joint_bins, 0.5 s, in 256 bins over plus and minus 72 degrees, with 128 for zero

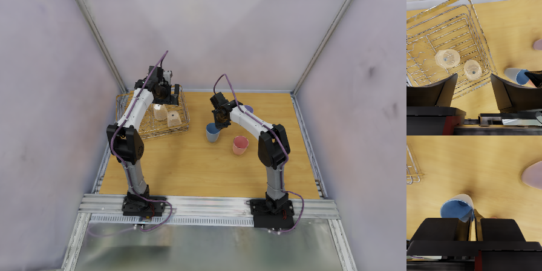R joints 34 118 101 -49 8 20, 394 -58 100, 41 11 -91, 21 -98 -2, 4. L joints -9 111 110 -51 6 -4, 475 209 202, 57 -20 -80, -16 -98 13, 86. Camera -170 16 945, 52 1 -86, 3 -100 0

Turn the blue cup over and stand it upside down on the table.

125 120 132 122 119 129 0 132 125 123 131 143 125 254
